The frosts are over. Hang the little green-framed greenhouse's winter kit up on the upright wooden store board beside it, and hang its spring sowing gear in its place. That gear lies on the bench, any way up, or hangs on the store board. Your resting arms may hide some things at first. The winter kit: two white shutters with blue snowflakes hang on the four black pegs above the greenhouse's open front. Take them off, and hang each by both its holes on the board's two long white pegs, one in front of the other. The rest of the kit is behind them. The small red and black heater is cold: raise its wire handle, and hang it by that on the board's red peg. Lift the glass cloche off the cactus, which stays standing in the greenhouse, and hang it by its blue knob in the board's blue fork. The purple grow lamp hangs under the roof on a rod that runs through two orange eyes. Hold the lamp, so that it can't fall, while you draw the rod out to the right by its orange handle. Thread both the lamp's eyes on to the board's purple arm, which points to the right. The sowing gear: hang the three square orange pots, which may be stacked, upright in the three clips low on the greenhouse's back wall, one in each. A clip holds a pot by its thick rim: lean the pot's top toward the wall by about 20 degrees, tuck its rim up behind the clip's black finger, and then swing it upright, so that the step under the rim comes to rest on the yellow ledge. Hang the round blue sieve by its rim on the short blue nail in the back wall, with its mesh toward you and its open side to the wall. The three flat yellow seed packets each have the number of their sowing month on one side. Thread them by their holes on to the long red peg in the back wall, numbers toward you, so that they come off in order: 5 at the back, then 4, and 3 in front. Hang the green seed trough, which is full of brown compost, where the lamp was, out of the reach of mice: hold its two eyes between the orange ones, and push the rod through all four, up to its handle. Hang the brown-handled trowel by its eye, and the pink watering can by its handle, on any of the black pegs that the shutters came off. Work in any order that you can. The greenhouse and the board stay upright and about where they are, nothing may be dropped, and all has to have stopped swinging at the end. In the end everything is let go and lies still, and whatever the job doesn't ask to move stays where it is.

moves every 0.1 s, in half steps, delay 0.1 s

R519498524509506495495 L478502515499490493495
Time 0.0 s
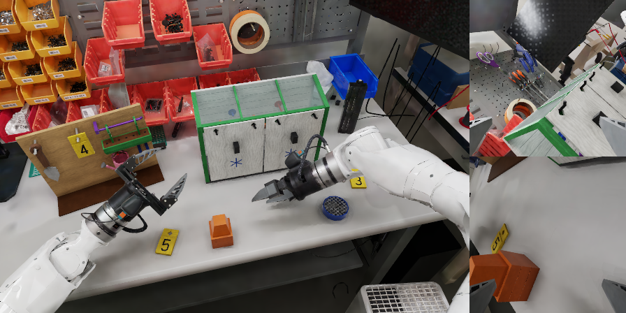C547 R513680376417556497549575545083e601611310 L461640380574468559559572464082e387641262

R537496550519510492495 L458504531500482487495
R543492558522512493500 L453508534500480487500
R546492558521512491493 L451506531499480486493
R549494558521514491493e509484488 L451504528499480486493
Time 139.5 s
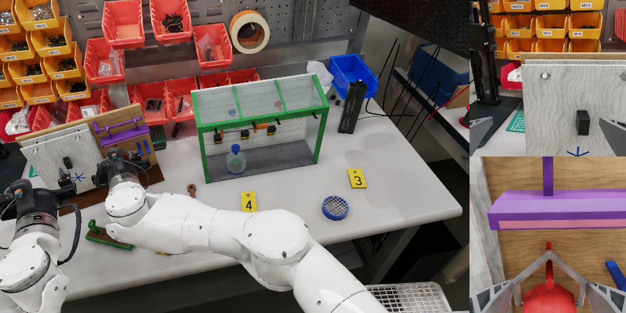C547 R414665409462529588592502540054e516630317 L383643374460516590591500540082e400661235

hold
hold
hold
hold
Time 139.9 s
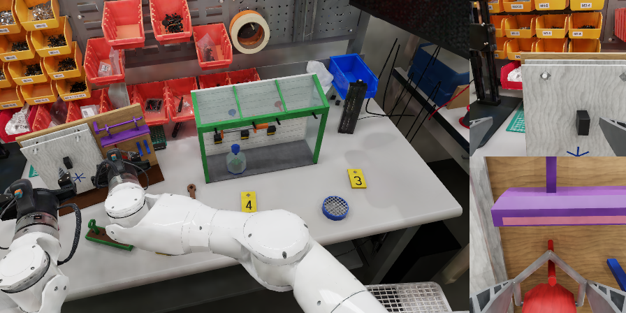C547 R414666409462529588592502540054e516630317 L383643374460516590591500540082e400661235

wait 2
R500504500
R500510500
R504508502503500500514
R504502502503500500510
R504502502500500500508
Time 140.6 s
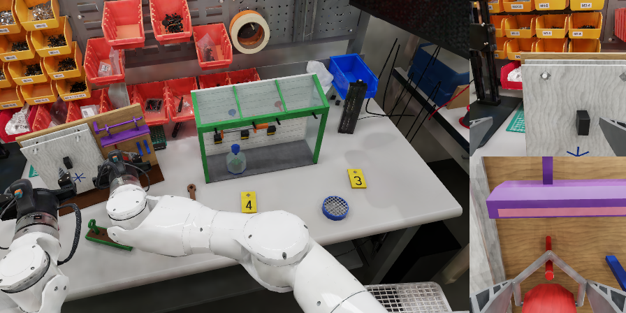C547 R415667409462528588592502539059e516631317 L383643374460516590591500540082e400661235

hold
R510492477
R520484454
R531490442492500499500
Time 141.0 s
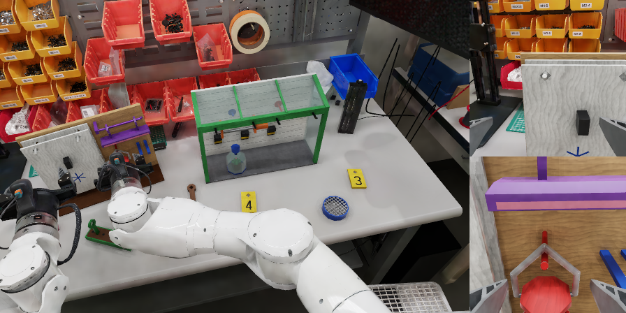C547 R417666406462529588592501539063e519631318 L383643374460516590591500540082e400661235

R541502445486504498500
R533504458489504499500
R532514460483506498500
R540524453473512495500
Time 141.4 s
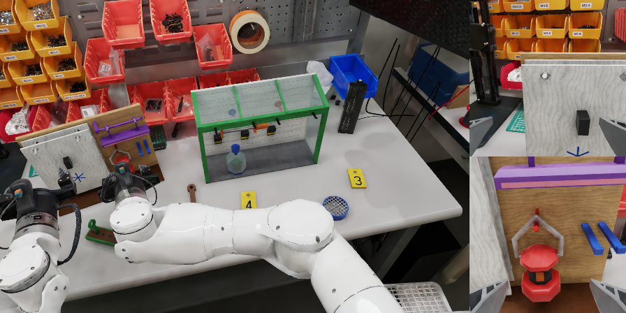C547 R424668396465537586593504536063e527630322 L383643374460516590591500540082e400661235

R530520461478510497500
R527518456478510497500
R536526449473514495500
R523516459480510498500
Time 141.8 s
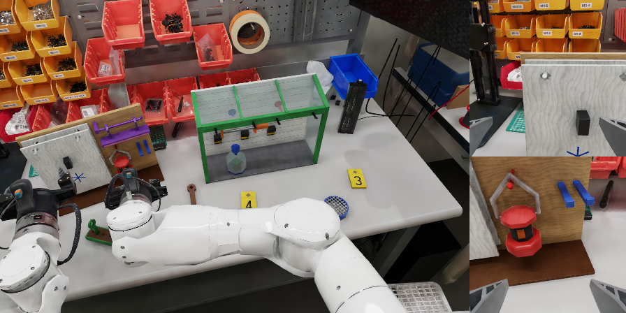C547 R431673387474552581596506526063e529631323 L383643374460516590591500540082e400661235

R521514455478512497500
R529518444472516497500
R514510456482510499500
R515510455479512499500e491470502
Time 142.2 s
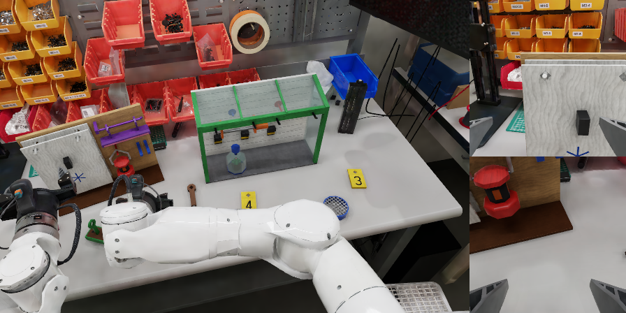C547 R437676378484566574599507516063e528630322 L383643374460516590591500540082e400661235

R525516442472518497500e489436506
R516496469486512496500
R516492472486512496500
R523506451473518495500e489426499
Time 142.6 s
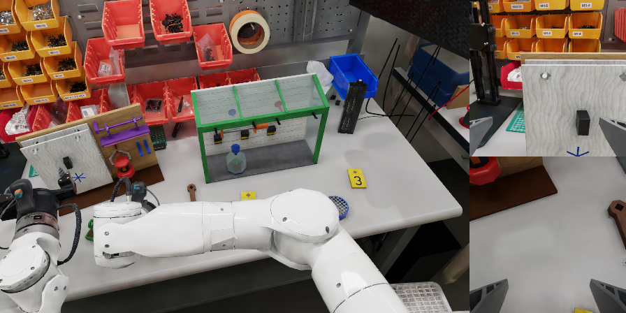C547 R441680368492577563600507504063e526623323 L383643374460516590591500540082e400661235

R516494472485512497500
R512488483490510497500
R514500466483512498500
R512498467485512497500e488456491
